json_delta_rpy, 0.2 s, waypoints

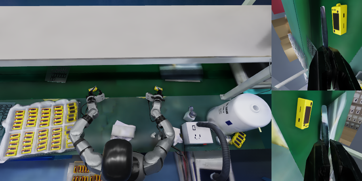R 463 -245 92, 81 -27 -52, 54 1 84, 8. L 455 264 93, 80 31 -52, -54 -2 -84, 4. Camera 50 -46 1017, 41 -2 -91, -1 -100 2

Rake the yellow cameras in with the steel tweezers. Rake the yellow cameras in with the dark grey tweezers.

{"right": {"position": {"x": 0.6, "y": -0.7, "z": 1.1}, "rotation": {"roll": 0.0, "pitch": -0.2, "yaw": 0.0}, "grip": 0.00}, "left": {"position": {"x": 1.0, "y": 0.5, "z": 1.9}, "rotation": {"roll": 0.0, "pitch": -0.3, "yaw": 0.1}, "grip": 0.00}}
